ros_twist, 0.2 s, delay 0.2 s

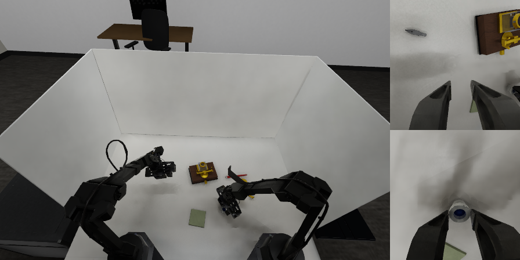R 209 -115 37, 0 1 -100, -89 -46 -1, 32. L 332 178 144, 18 -34 -92, 0 -94 35, 27. Camera -114 69 943, 70 -3 -72, -1 -100 3

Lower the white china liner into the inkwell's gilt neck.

right_twist: {linear: {x: 0.001, y: -0.003, z: 0.124}, angular: {x: 0.00, y: 0.00, z: 0.00}}
right_gripper: {position: 0.020}
left_twist: {linear: {x: 0.000, y: 0.000, z: 0.000}, angular: {x: 0.00, y: 0.00, z: 0.00}}
left_gripper: {position: 0.026}
